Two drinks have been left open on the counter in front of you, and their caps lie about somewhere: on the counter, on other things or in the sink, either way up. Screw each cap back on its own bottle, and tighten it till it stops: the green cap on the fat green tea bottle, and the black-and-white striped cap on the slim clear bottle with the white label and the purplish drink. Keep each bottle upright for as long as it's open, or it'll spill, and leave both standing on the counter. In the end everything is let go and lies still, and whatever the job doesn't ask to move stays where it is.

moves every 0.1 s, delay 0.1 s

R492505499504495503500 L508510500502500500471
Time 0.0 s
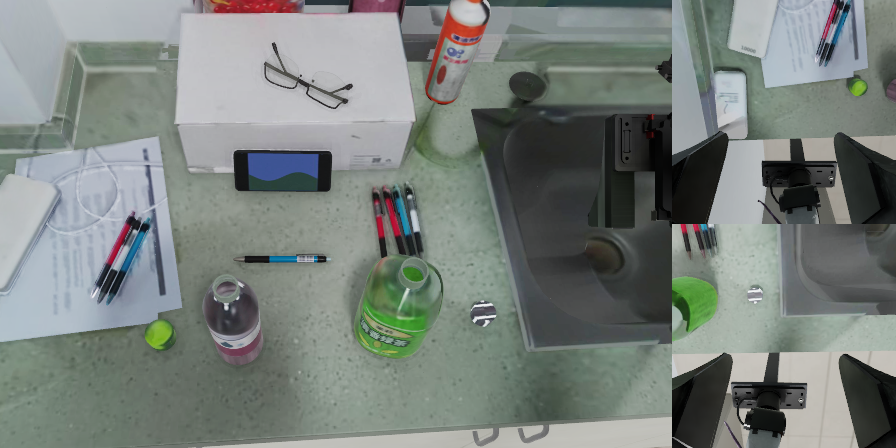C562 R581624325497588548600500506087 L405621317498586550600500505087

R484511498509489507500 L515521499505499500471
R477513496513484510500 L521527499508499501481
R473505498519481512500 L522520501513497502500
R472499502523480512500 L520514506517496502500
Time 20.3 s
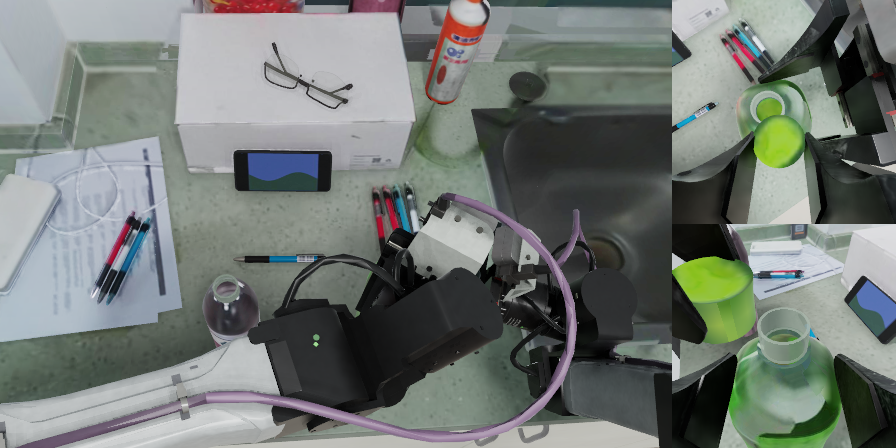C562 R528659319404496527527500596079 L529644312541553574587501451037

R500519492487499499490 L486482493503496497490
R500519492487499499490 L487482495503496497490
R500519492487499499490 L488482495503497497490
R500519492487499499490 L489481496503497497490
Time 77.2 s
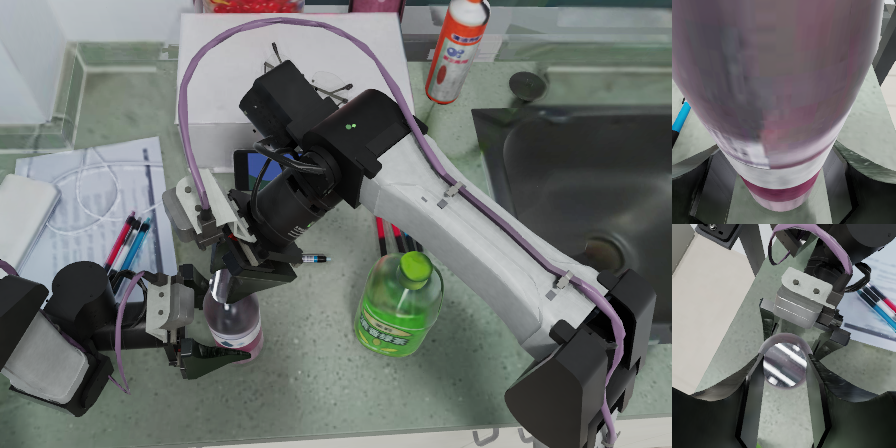C562 R475645309429557458448499586033 L481685311599508512512501401063

R502511502
R502512501
R502512502
R502512502499500497490
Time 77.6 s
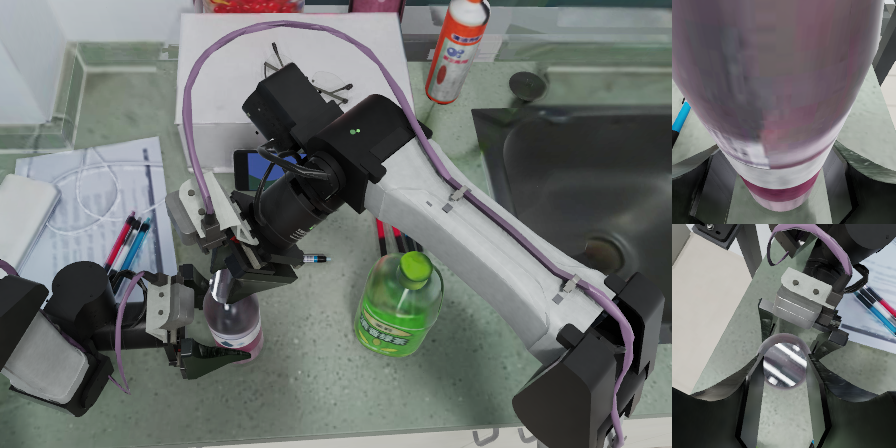C562 R475645309429557459448497586033 L481685311599508512512501401063

R502512502499500496490
R502512501499500496490
R502512502499500496490
R502512502499500496490
R502511502499500496490
R502511502499500496490
R501511501499501496490
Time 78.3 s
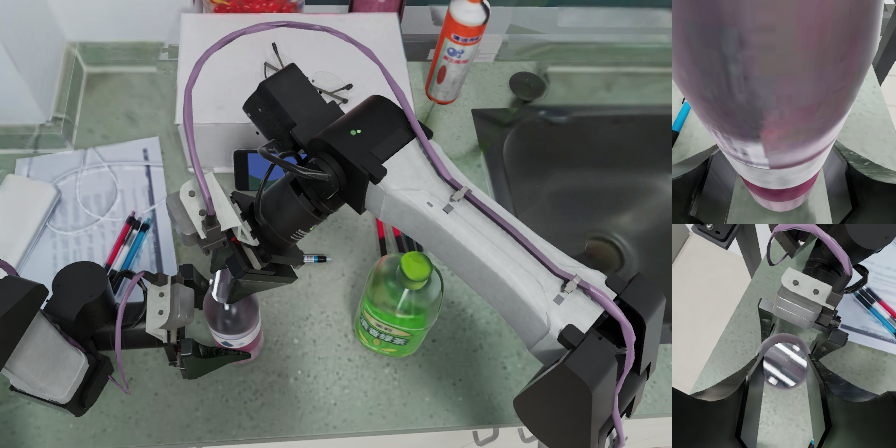C562 R475645309429557459448497585033 L481685311599508512512501401063

R501511501498501496490
R501511502498509496490
R501512503498518497490
R501513503498525497490
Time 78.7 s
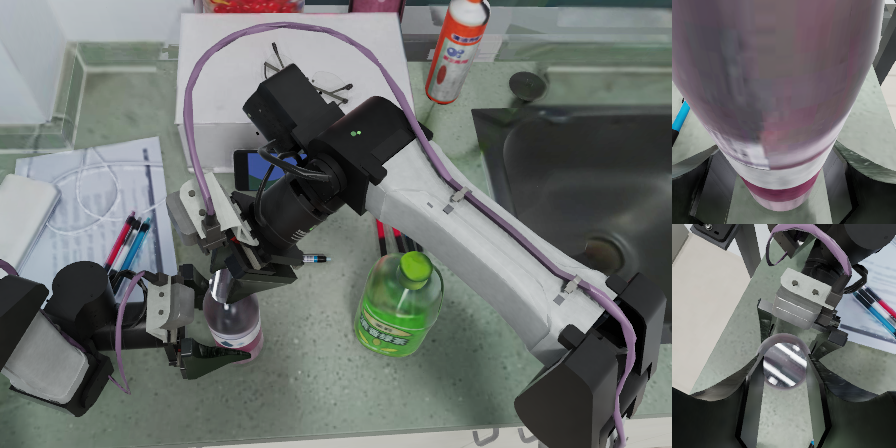C562 R475645309427556460450496587033 L481685311599508512512501401063

R500512504498530496490
R499512504497532494490
R499511504496534494490
R499510504496534495490
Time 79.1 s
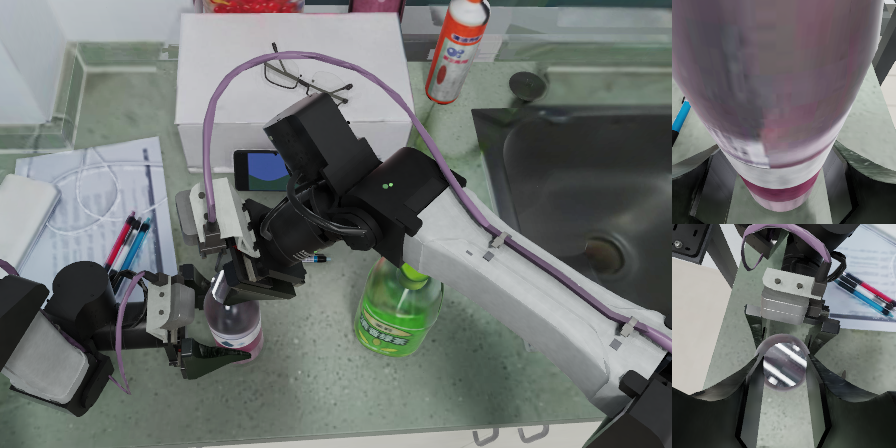C562 R475646309419555479472495596033 L481685311599508512512501401063

R500510505495535496490
R501510505495535496490
R501510505495535497490
R502510505496535497490
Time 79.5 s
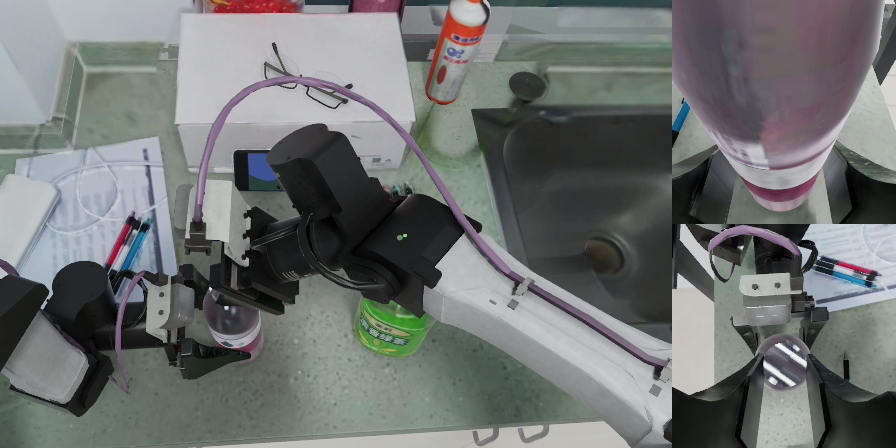C562 R474646310417556502500496600033 L481685311599508512511501401063

R503510505496535498490
R504511505496535498490
R505512504495535498490
R506512504495535499490
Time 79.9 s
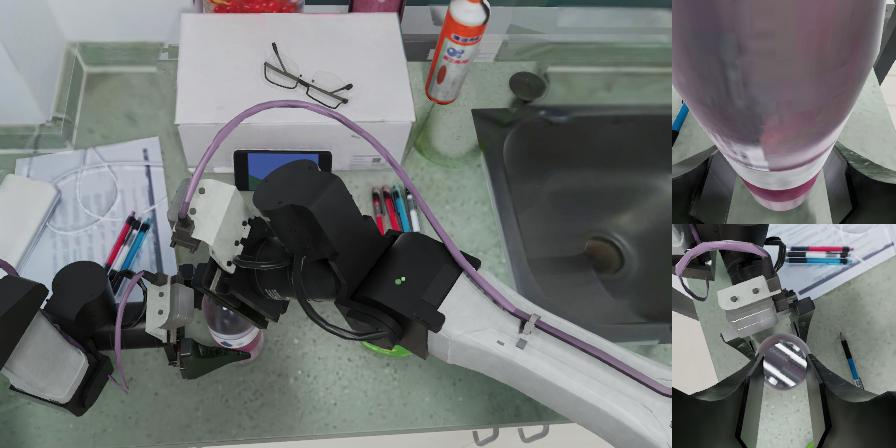C562 R474646311422557526529496596033 L481685311599508511511501401063

R507512504496535499490
R508512504496536500490
R509512504496536500490
R509512504496535500490
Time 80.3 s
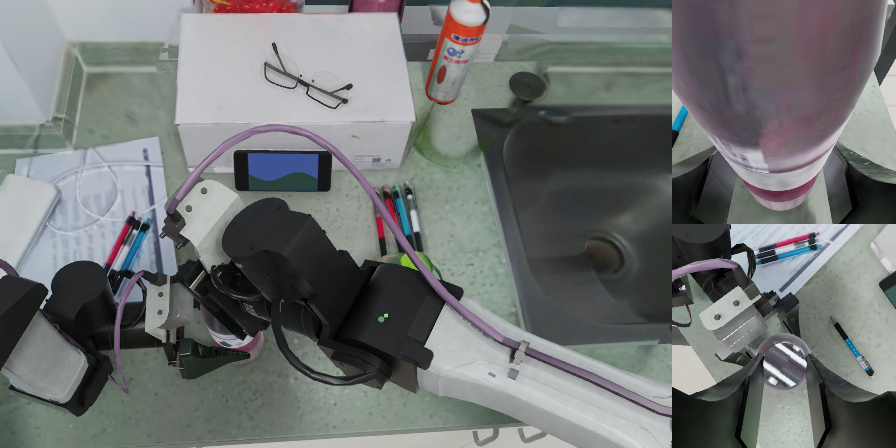C562 R473646311433557548556495583033 L480685311599508511511501401063

R508512504496535500490
R508511505496535500490
R508511504496535500490
R509511504496535500490
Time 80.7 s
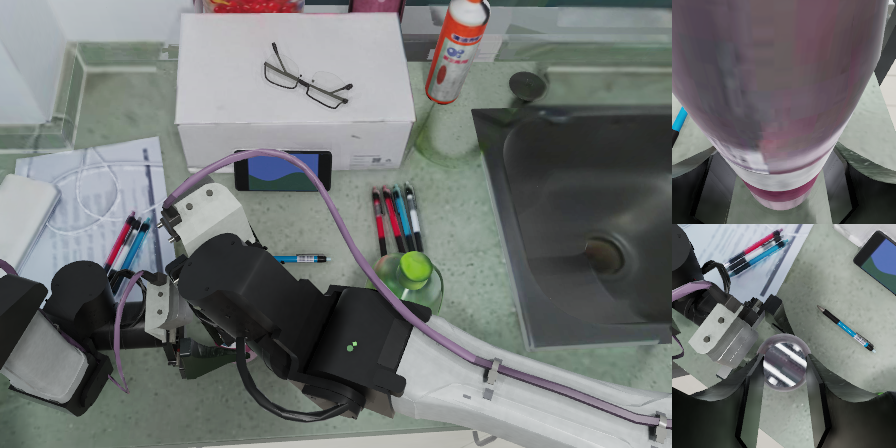C562 R474646312450556565577495564033 L480685311599508511511501401063

R510511504496536501490
R500500500500500500490
R500500500500500500490
R500500499
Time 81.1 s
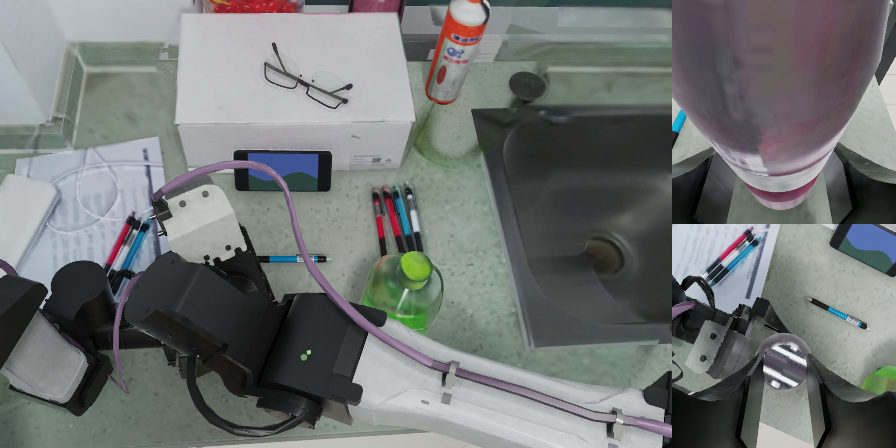C562 R473646312463557573587494549033 L480685311599508511511501401064

hold
hold
R500499501499506501490
R500500501499512501490
R500500501499512501490
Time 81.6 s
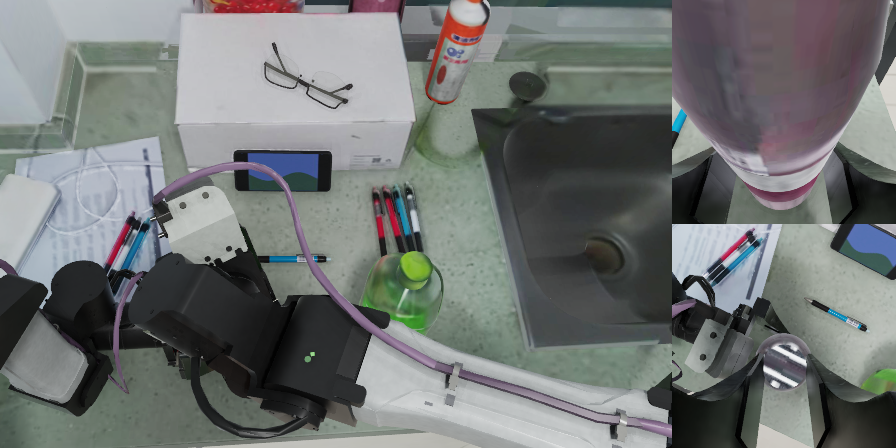C562 R473646312464558573587493549033 L480685311599508511511501401064

R502501501500510502490
R503501502500508503490
R502501503500508504490
R502500503500507504490
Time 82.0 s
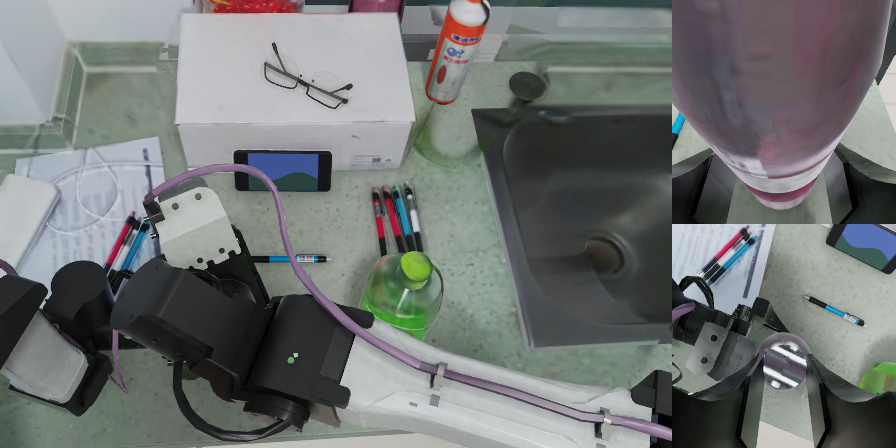C562 R473646311467558574588492546033 L480685310599508510510502400064

R502500503500507504490
R502500503500507504490
R502500503500507504490
R501499502500505503490
R500498501500503503490
R500498501500503503519 L500500501498498500525
R500498501500503504519 L500500501498498500525
R500498501499503503517 L500500501498498500523
R497493501500503506500 L500497499
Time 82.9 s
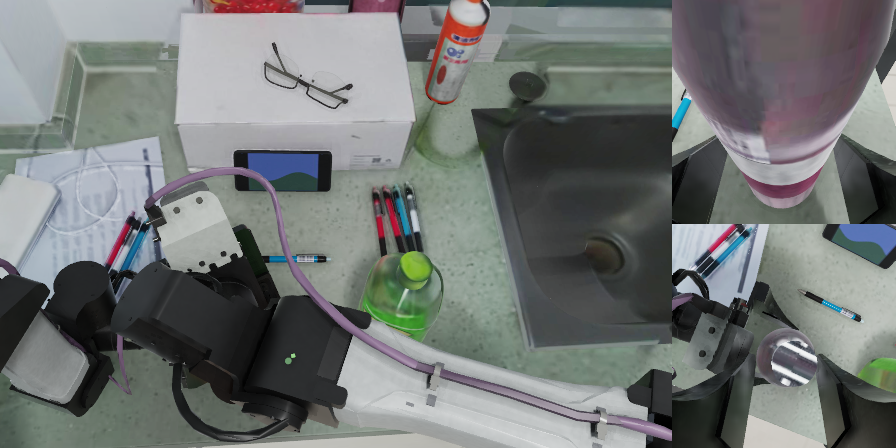C562 R474648311470560574588489545050 L481686311599509513513499401086

R495489502501503507500 L500495498502502499500
R495487502502502507500 L500495497503503499500
R495488502502501506500 L500495497503503499500
R496488503502501505500 L500495498503503499500
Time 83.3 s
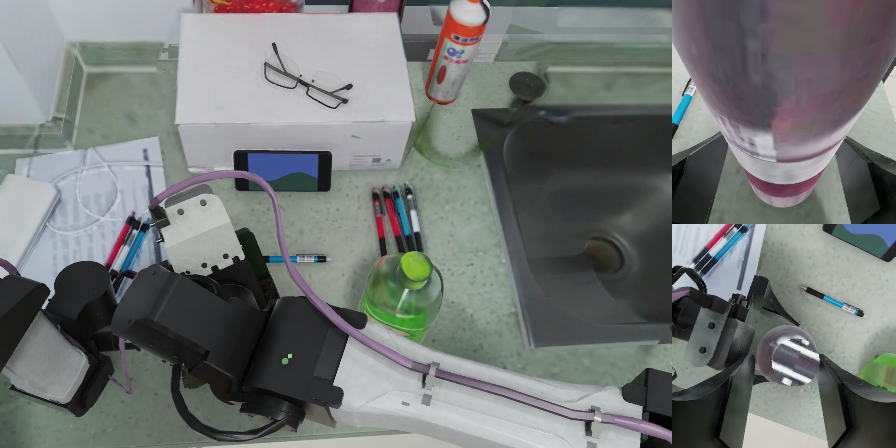C562 R474649311470561573589491544050 L480686312599510514514498401087

R496488503502500505500 L500495497503503499500
R497488502502500504500 L501495498503502499500
R498489502502500503500 L501496498502502499500
R499491501502500502500 L501496500
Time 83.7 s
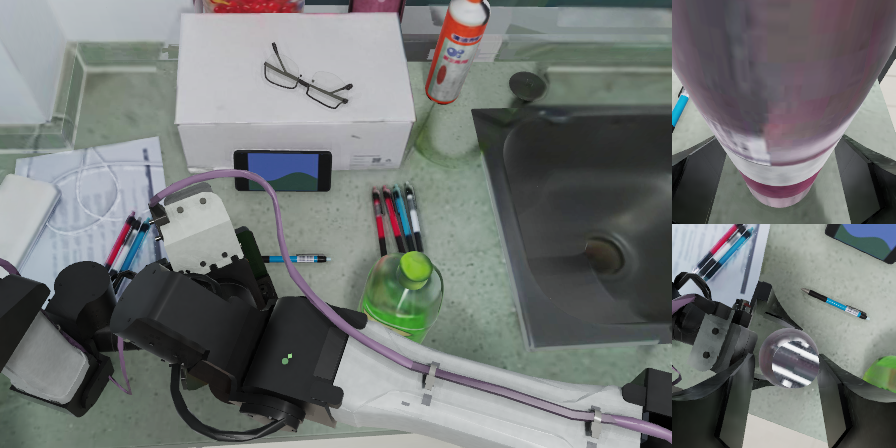C562 R474648311469560574590493543050 L481686311599509512512498401087

R500491501 L500496501
R500492501 L500496501
R501492501 L501496502
R501493500 L500496502
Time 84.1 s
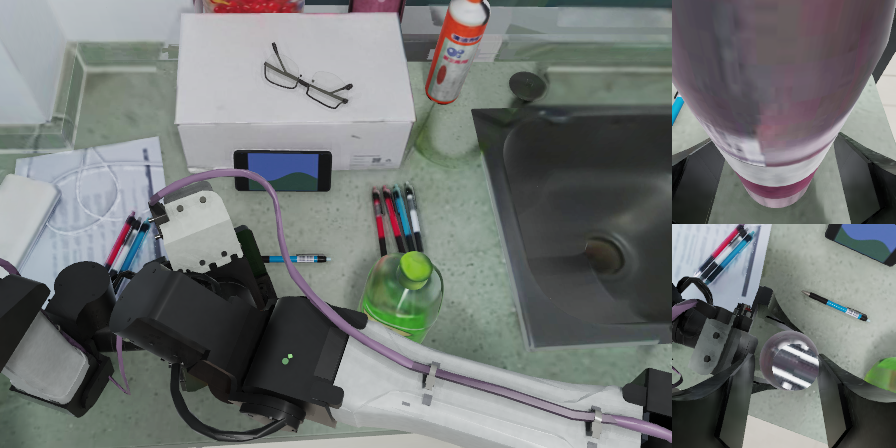C562 R473648311469559574590493543050 L481686310599509511511498401087

R500494500 L500497502
R500497500 L500497502
L500497502
L500498502
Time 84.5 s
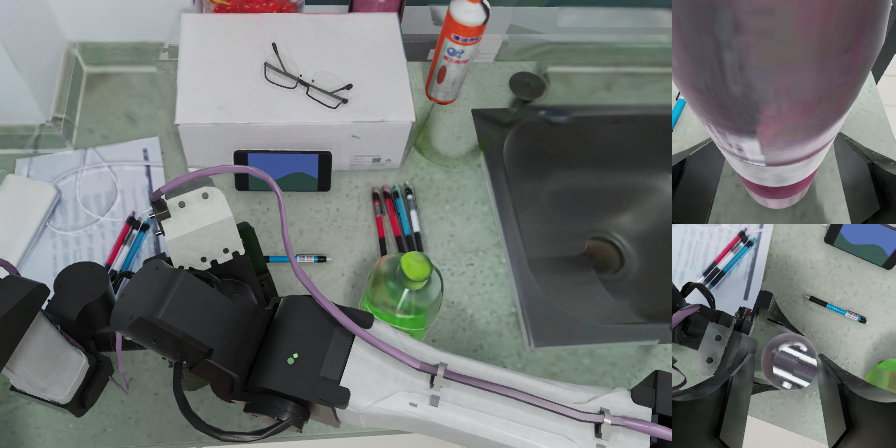C562 R473646311468558575590494543050 L481686310599509511511499401087

L500498501
hold
hold
hold
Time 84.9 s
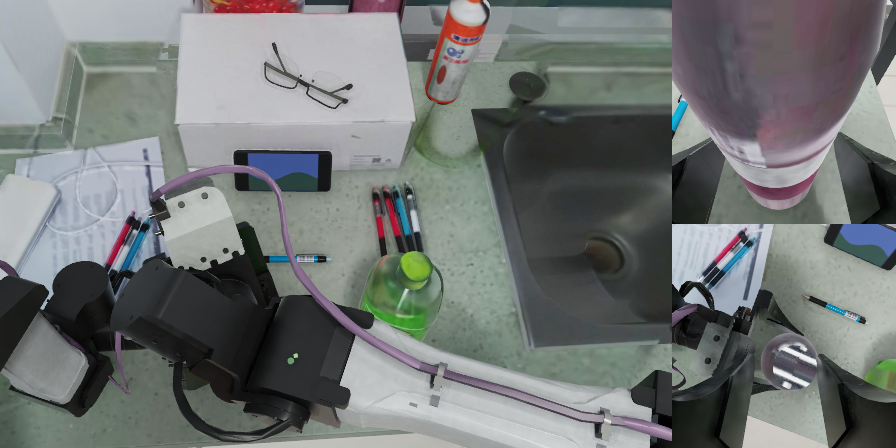C562 R473646311468558575590494543050 L481685310599508511511499401087

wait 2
R501490498500494500500 L485498499
R502479496499488500500 L471496497
R501479496499488501500 L471498496
R509478497498486501500 L473503491497502501500
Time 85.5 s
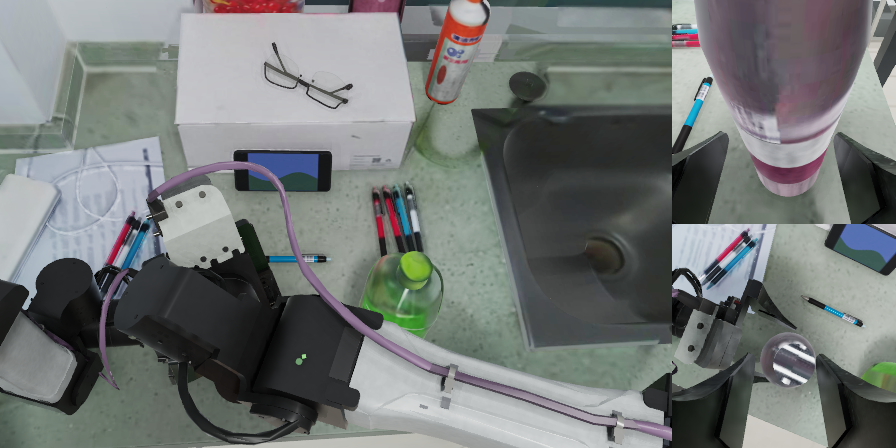C562 R474643311465557574588493547050 L476682312599507514514504401087

R517480498497486500500 L476507486494503501500
R530487503497489500500 L481508486493503501500
R540496504496491499500 L487509487493503501500
R541507503495493497500 L495511486492504501500
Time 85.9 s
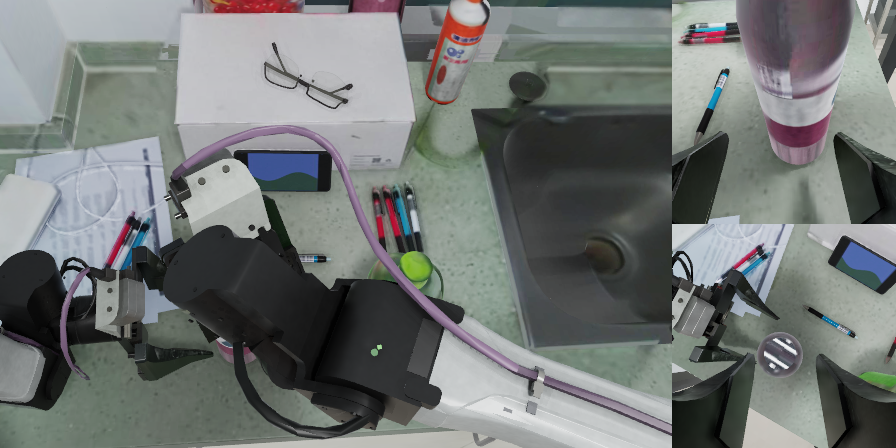C562 R480632311455554571583496556050 L468681312599507514514507401087

R539512503494494496500 L497511488492503500500
R539514503494495496500 L497509492493501500500
R540516503493496496500 L498508493493501500500
R532516501493496496500 L498508493493501500500
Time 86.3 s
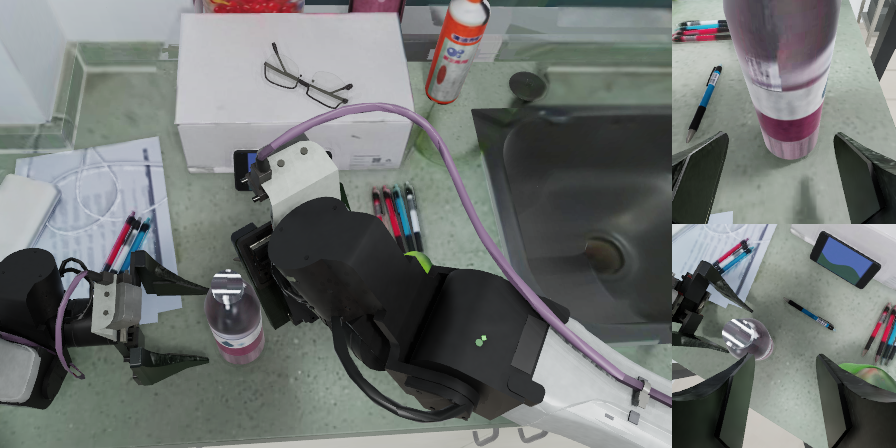C562 R493629313453554570582498557050 L468681311599507512512505401087

R526516499493496496500 L498508493493501500500
R522518497493495496500 L499507494494500500500
R522521498493496495500 L499506496496500500500
R521519498493496496500 L500504497497500500500
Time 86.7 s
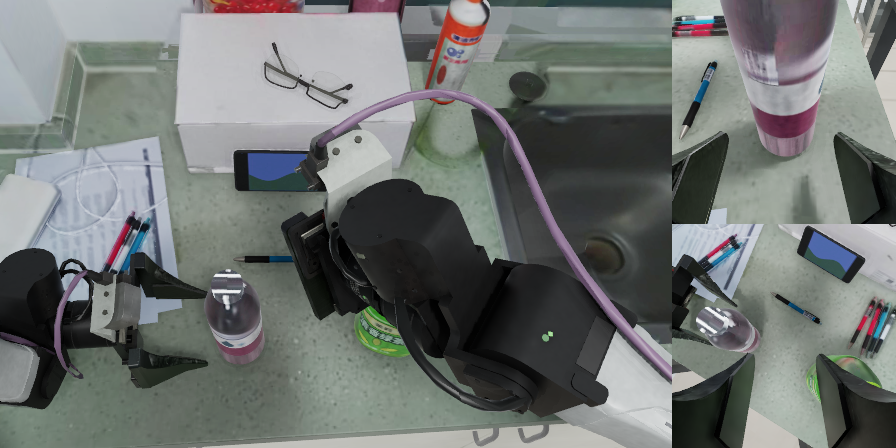C562 R502628314452554569582499558050 L467682310599508512511502401087

R517518497493496496500 L500504498
R513518497493496496500 L500503498
R511519496493496496500 L500503499
R511519496493497496500 L500503499
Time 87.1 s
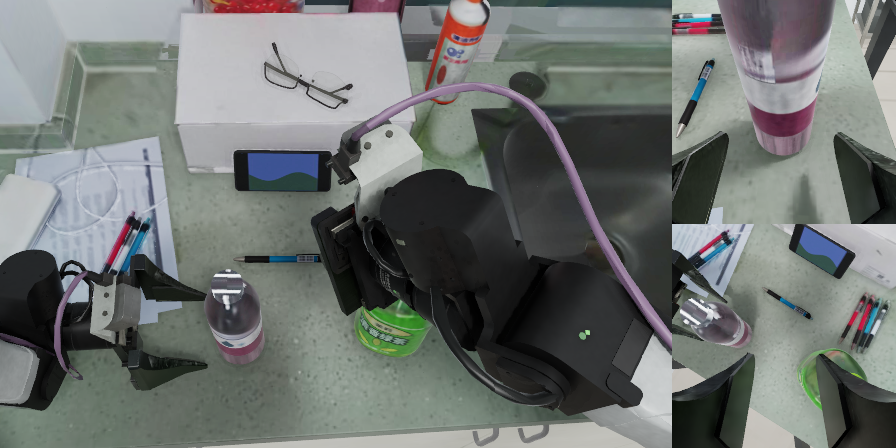C562 R507627315452555569581499558050 L467683309599508511511501401087

R511519496493497496500 L500502500
R511518497494497497500
R509518497494497497500
R506519496494498497500
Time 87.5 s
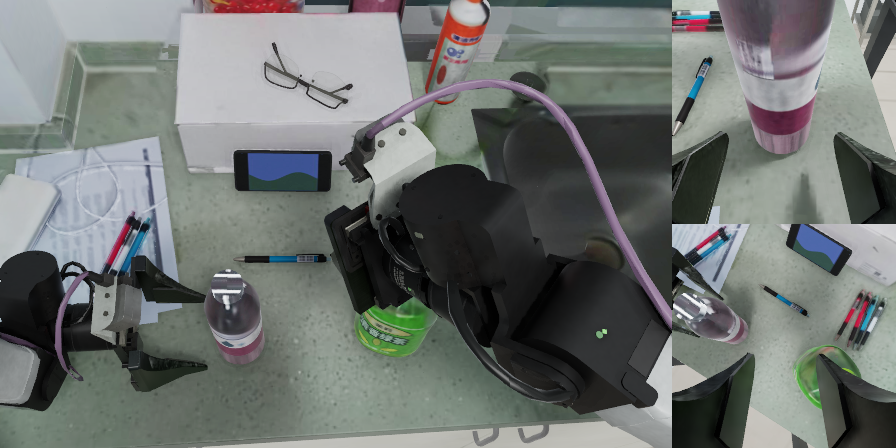C562 R510627316452555568581499558050 L467683309599508511511500401087

R503518496494498497500
R502518496494498497500
R502518496494498497500
R502519496494498497500
